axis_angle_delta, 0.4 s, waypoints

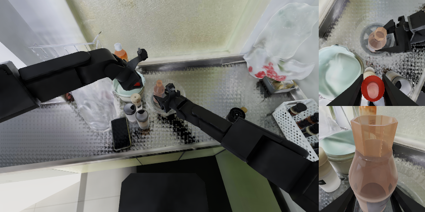R 607 25 70, 69 68 -27, 70 -71 0, 51. L 573 108 196, 25 -42 -87, -83 -55 2, 29. Base. Camera 218 25 639, 49 0 -87, 0 -100 0

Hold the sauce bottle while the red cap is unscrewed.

right position: 0.0 0.5 0.3; rotation: 0.84 -0.33 0.43 0.5; gripper: 0.9
left position: 4.0 2.7 -2.9; rotation: 0.80 0.51 0.30 7.9; gripper: 0.0
base: 0.0 0.0 0.0
